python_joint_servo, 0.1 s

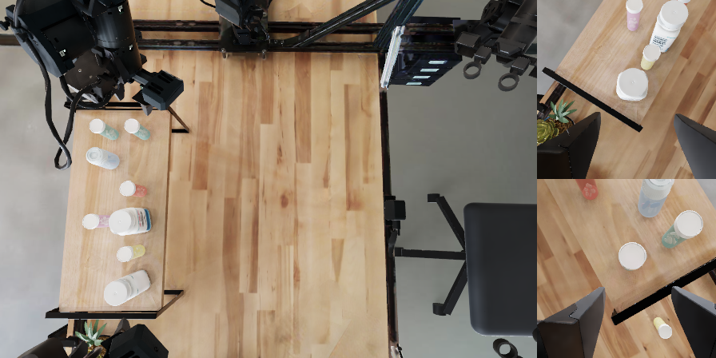R joints -35 83 83 -66 -1 -5, 175 -180 234, 20 36 -91, 88 -48 0, 54. L joints 34 83 100 -80 0 1, 159 189 305, 23 -38 -90, -86 -50 0, 59. Camera -65 21 730, 0 -13 -99, -100 -1 0
right.servo_j([-0.603, 1.451, 1.453, -1.158, -0.023, -0.087])
right.gripper.move(0.054)
left.servo_j([0.600, 1.450, 1.739, -1.393, -0.004, 0.016])
left.gripper.move(0.059)

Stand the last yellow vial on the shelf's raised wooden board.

right.servo_j([-0.720, 1.226, 1.148, -1.079, -0.011, -0.051])
left.servo_j([0.599, 1.449, 1.749, -1.408, -0.005, 0.016])
left.gripper.move(0.060)
